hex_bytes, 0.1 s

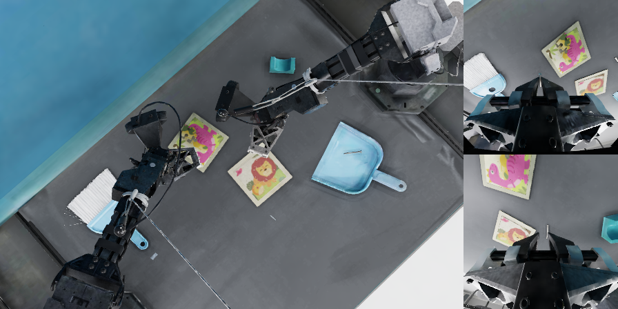R 74 1355 274, -7 100 -3, 31 5 95, 19. L -142 1341 177, 4 100 9, 94 -7 32, 2. Camera 1396, 0 99 16, 100 0 0

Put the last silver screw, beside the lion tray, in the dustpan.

7F880D8227F67EB807CCE7B187B7E97D98007F7FFF
